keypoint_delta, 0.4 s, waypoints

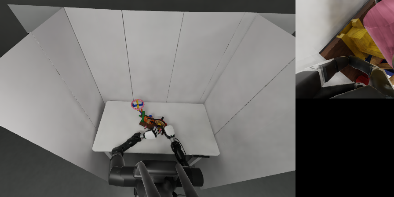R 169 1173 553, -32 84 43, -33 -53 78, 0, tips -3 146 169, -4 163 173, -9 119 109, -35 125 113, -59 129 105. L 130 1081 512, 73 21 65, 61 -62 -49, 16, tips 6 136 177, 8 174 178, 12 121 112, 39 124 115, 64 129 106. Camera 1200, 1 77 64, 100 -1 0

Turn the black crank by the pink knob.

R496506499500502494500502494t500500500i500500500m500500500r500500500 L504503498491507507511487491t500499500i500499500
